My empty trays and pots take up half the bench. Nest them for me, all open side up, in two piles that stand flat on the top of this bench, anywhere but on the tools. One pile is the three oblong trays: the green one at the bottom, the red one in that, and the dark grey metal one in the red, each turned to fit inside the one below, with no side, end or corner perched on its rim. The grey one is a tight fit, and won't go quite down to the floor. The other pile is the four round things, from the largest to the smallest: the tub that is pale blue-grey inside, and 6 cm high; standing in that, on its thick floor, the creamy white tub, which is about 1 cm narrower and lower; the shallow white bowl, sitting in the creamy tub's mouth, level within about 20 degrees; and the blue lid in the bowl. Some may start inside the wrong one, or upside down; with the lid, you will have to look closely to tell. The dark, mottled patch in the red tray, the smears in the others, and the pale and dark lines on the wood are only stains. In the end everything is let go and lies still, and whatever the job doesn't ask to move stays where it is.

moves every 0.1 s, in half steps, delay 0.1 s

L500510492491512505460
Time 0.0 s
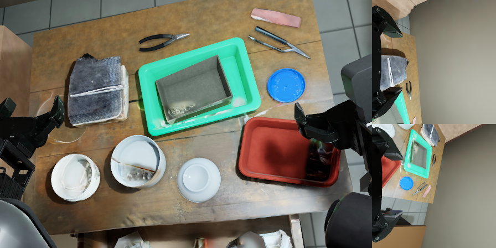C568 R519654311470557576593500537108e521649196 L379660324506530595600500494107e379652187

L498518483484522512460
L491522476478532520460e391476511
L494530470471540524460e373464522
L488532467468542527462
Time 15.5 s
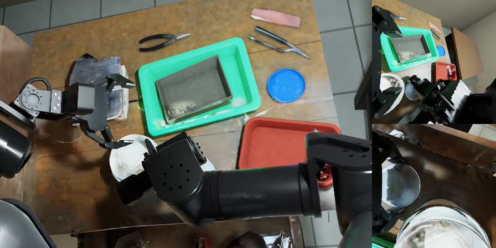C568 R452713285499600500455500589098e526635262 L432674311571570508494518402108e344633236

R503488500
R500484503
R500488503
R500492503
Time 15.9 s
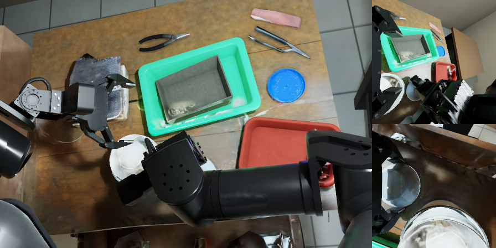C568 R453711284500600499455501590098e526634263 L432674311571570508494518402108e344633236

R500496503
R500496503
R499496501
R499496501
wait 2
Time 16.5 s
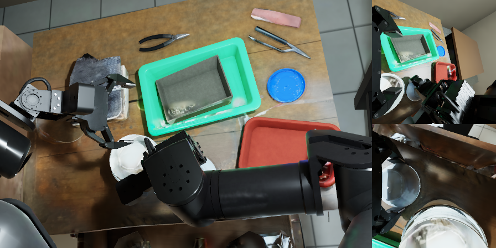C568 R453710284500600500455500589098e527634263 L432674311571570508494518402108e344633235

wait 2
R500472506500502508500 L506494503514504498500
R498446513498502515500 L511490506526508495500
R497438530493506534500 L514490503537510490500
R497442541488510549500 L517488506546512488500
R504444551488516555500 L515490505549514488500
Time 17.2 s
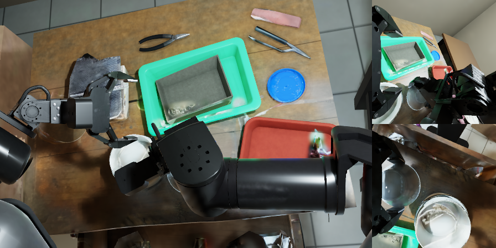C568 R451701287482598495457496590098e535632260 L436671313576562519489541409108e343633233

R502444550488516555500 L517488506549516488500
R504446548488516555500 L515490505549516488500
R507448551487516553500 L517490506549514488500
R508448550487514553500 L520490506549514488500
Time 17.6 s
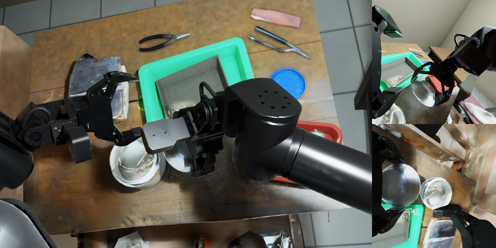C568 R450688296444582490468490594098e547630250 L440666315584544530486573434108e343634230

R508448553487516553500 L520488506549514488500
R509450551487516553500 L519486509549516488500
R505450550487514553500 L518484511550516486500
R504450548487514553500e464540482 L517482512549514488500
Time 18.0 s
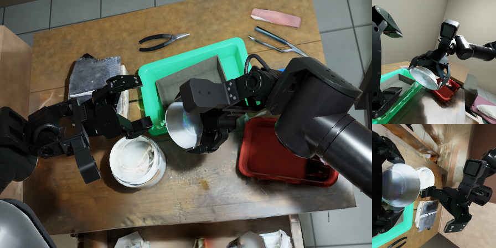C568 R450676306415552489481489598098e549632244 L444663316592523533488594467108e346636233

R504450548487514553500e452544484 L517484512546514488500
R503450547485514555500 L515484510537510490500
R503450547487514553500 L511488509529508493500
R503460538490512542500 L506492503516506496500
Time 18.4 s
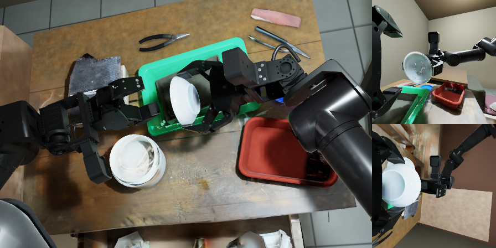C568 R450665314401515493492493599097e540639242 L447660318596505529495600499108e350636238

R503472530492510532500 L501498504
R502484517497506517500
R501496507
R503498503
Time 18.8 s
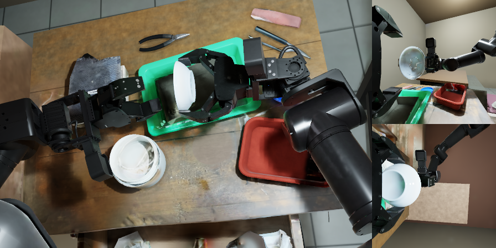C568 R450660319400496498498497600097e534643243 L448660318596503528496600503108e351636240

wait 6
L524500505
L549502512499498499500
L553500513
L543502512
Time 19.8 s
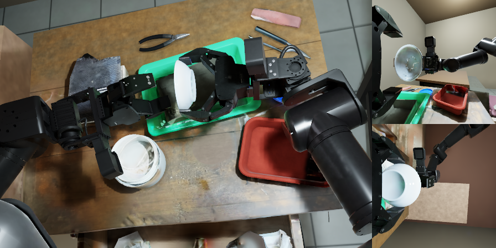C568 R451660319400496498498497600097e534643243 L454660319596503528496600502107e355637242

L531502512
L525502509
L517502506
L513500505
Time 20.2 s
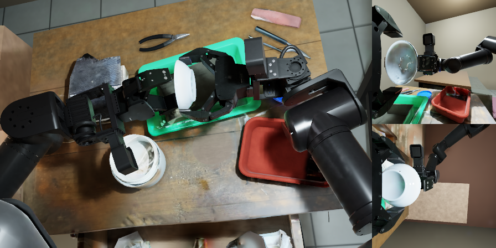C568 R451660319400496498499497600097e534643243 L461660321596503528497600502107e359638244

L506500503
L503500503
L500502503500500500460
L500502503500500500460
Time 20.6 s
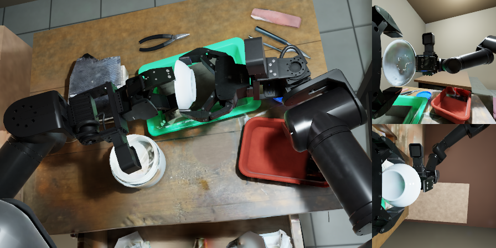C568 R451660319400496498499497600097e534643243 L462660322596503528496600502104e360639244

L501500501500500500460
L500498500500500500460
L500498500500500500460
hold
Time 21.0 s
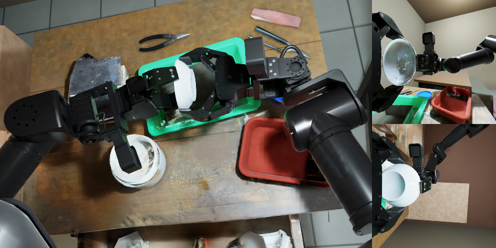C568 R451660319400496499499497600097e534643243 L462660322596503528496600502100e361639245

R500500500500500500514
R500500500500500500511
R503500500500500500509
hold
